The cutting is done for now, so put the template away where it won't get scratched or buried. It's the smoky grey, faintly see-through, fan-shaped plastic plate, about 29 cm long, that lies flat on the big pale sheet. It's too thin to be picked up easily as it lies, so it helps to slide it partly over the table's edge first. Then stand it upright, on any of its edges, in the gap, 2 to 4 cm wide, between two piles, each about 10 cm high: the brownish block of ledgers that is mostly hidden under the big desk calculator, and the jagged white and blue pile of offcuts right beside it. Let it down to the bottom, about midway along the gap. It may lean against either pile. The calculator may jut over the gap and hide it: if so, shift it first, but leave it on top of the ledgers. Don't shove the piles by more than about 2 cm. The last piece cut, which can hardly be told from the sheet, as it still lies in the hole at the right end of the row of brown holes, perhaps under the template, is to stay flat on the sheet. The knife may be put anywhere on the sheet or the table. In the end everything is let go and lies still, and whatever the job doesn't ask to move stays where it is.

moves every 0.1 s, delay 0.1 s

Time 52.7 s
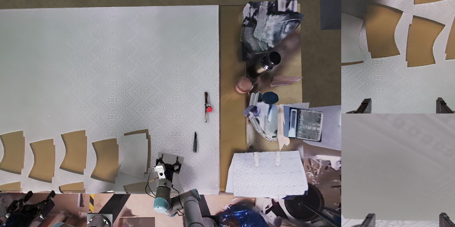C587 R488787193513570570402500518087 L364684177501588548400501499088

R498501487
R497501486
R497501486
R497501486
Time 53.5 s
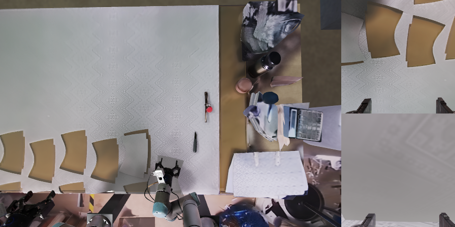C587 R487787187513570570402500518087 L364684177501588548400501499088

R498501487
R498501487
R498501487
R498501487
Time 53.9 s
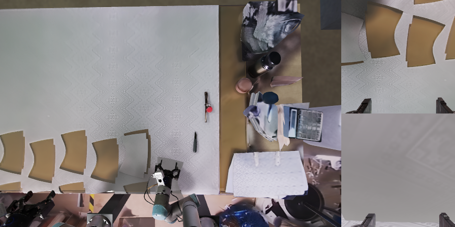C587 R487787184513570570402500518087 L364684177501588548400501499088

R498501487
R498501487
R498501487
R498501487
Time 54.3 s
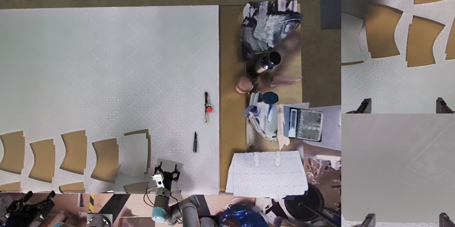C587 R486787182513570570402500518087 L364684177501588548400501499088

R498501487
R498501487
R498501487
R498501487
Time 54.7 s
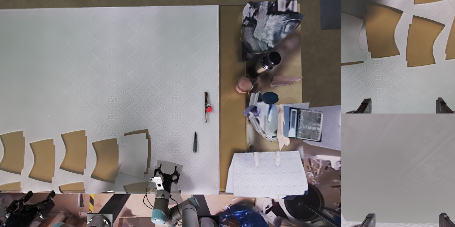C587 R486787179513570570402500518087 L364684177501588548400501499088

R498501489
R499501491
R500496496
R500492499
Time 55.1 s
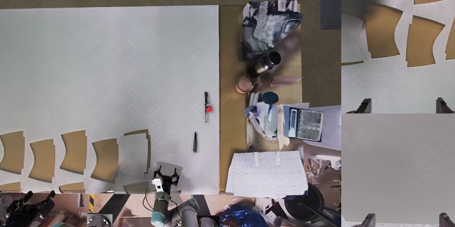C587 R485787176513570570402500518087 L364684177501588548400501499088

R501486502
R501482503
R501479504
R502477504
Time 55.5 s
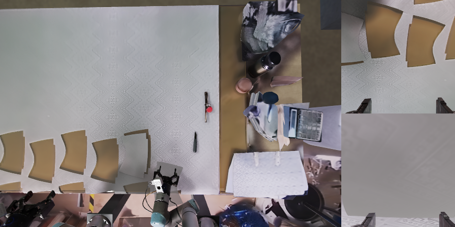C587 R485785176513570570402500519087 L364684177501588548400501499088

R502476504
R502476504
R501476504
R501476504
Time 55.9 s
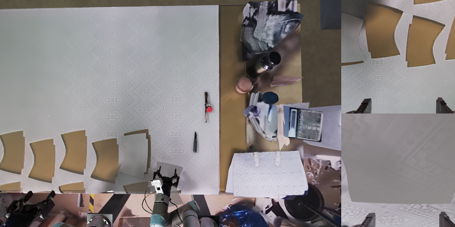C587 R486779177513570570402500519087 L364684177501588548400501499088

R501481503
R501487502
R501492502
R501496501
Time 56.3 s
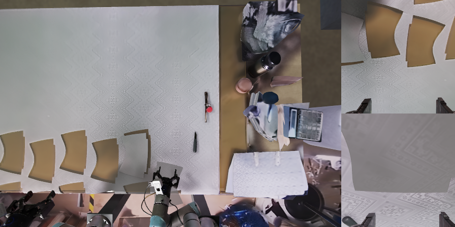C587 R486774178513570570402500519087 L364684177501588548400501499088

R500498501
hold
hold
hold
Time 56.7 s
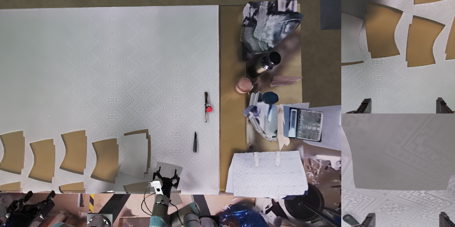C587 R486773178513570570402500519087 L364684177501588548400501499088

hold
R497501498500499500500
R489503492499498499500
R477506482497496498500
R463510469495494496500
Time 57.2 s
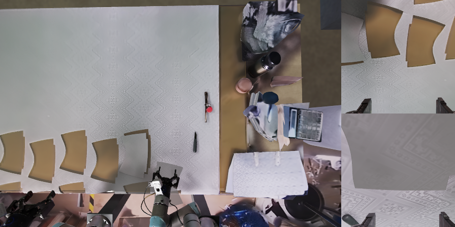C587 R485773178513570570402500518087 L364684177501588548400501499088

R450512455493492494500
R439512441492490491500
R432510426493487489500
R430507412494485486500
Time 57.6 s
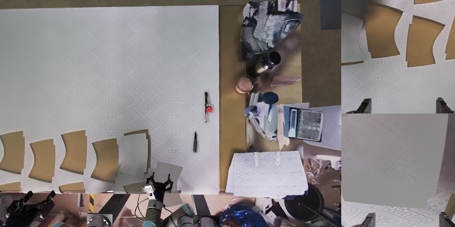C587 R474776168512574567401506512087 L364684177501588548400501499088

R431502400496483484500
R435496391499481482500
R442490385503479481500
R450484381506478482500
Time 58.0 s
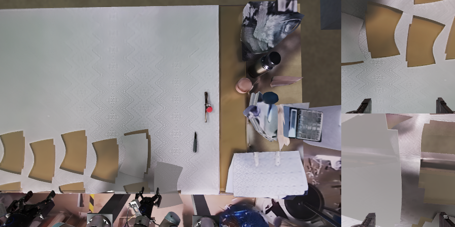C587 R458778144513575565402519498087 L364684177501588548400501499088

R459478381509477483500
R468474385512476484500
R477471391513476487500
R484470401514477489500
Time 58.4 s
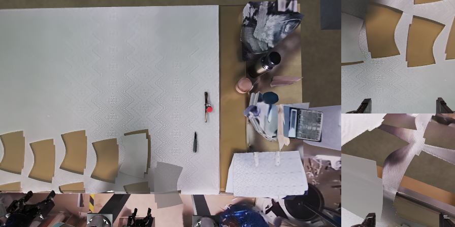C587 R448773116510569572408534481087 L364684177501588548400501499088

R489471414513479492500
R493475430511483494500
R496481449508487496500
R498487467505492498500
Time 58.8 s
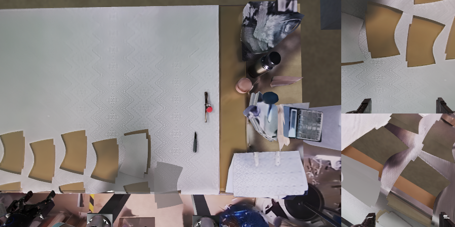C587 R445767094502560580415543470087 L364684177501588548400501499088

R499492481503495499500
R500495490502497499500
R500497495
R500499498
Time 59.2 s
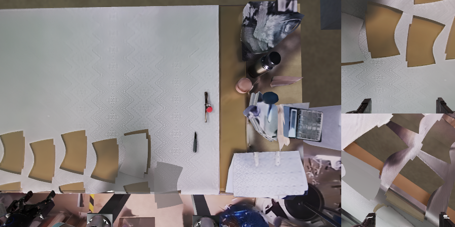C587 R445764088498557582417545467087 L364684177501588548400501499088

hold
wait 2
R500502501500501499500
R502507503500502496500
R504514507501504491500
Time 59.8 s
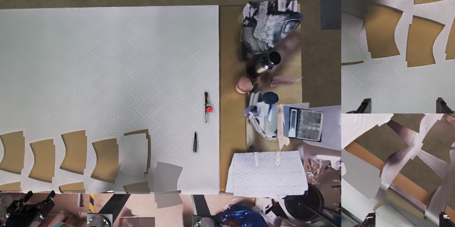C587 R445764088498557582418546466087 L364684177501588548400501499088

R508523511502506485500
R512531515503509479500
R516537518504511473500
R521540521505512468500
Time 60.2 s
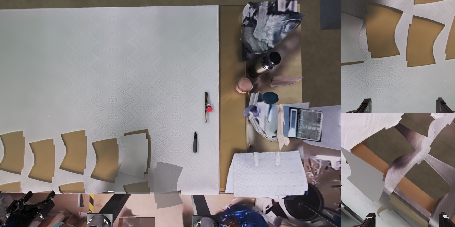C587 R447769090508555583422555471087 L364684177501588548400501499088

R525541523505514464500
R529539525506514461500
R532535525506515459500
R533531525506515458500
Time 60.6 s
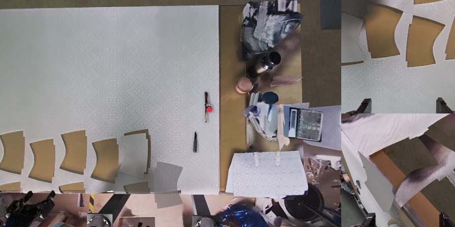C587 R452778096531544584438577482087 L364684177501588548400501499088

R532525523506514458500
R530520522506513460500
R527514520505511462500
R523510518505510465500
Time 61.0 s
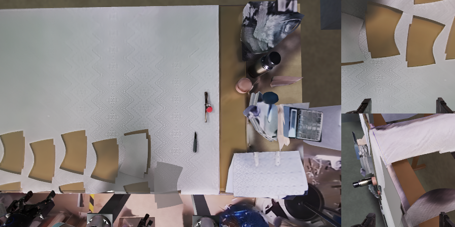C587 R459785101553525581467594493087 L364684177501588548400501499088

R519506515504508469500
R515504512503507475500
R511502509502505481500
R507501506501503488500
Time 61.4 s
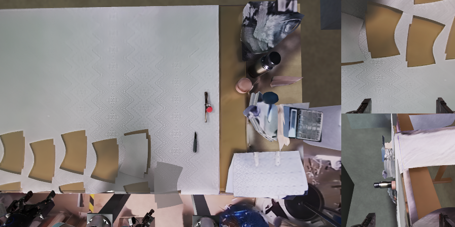C587 R464787105562506578492600499087 L364684177501588548400501499088

R504501503501502493500
R503501502500501496500
R502501501
hold
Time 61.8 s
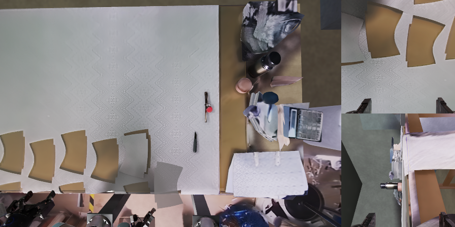C587 R465787106564500577500600500087 L364684177501588548400501499088

hold
hold
hold
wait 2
R503500504500500501460
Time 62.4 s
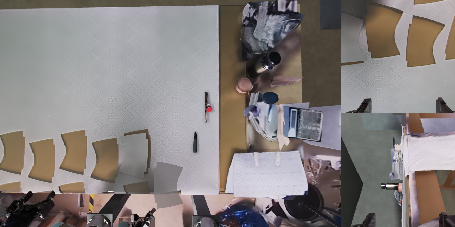C587 R465787107564500577501600500087 L364684177501588548400501499088

R506499509500500501460
R510499514500500501460
R510498516
R511498517500500500466
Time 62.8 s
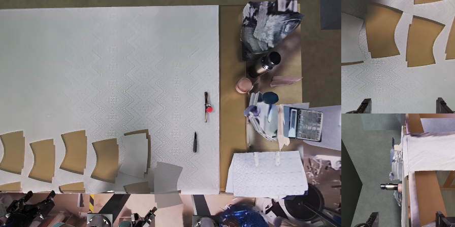C587 R467787108564500577501600500072 L364684177501588548400501499088

R512498518500500500481
R513498519
R512498516
R512498516
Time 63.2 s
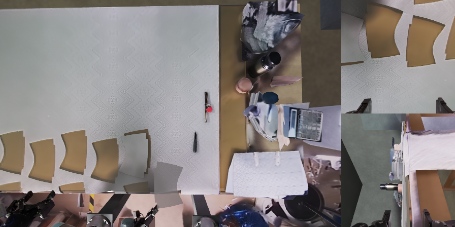C587 R470787113564500576501600500046 L364684177501588548400501499088

R513498516
R512499515
R510499512
R508499510
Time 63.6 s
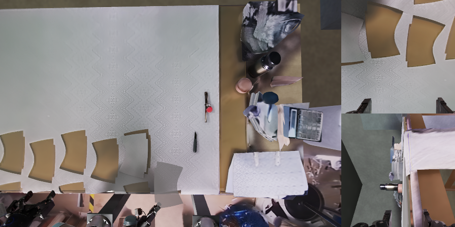C587 R473787116565500576501600500045 L364684177501588548400501499088

R505499507501500501460
R503499504501500501460
R501499502501500501460
hold
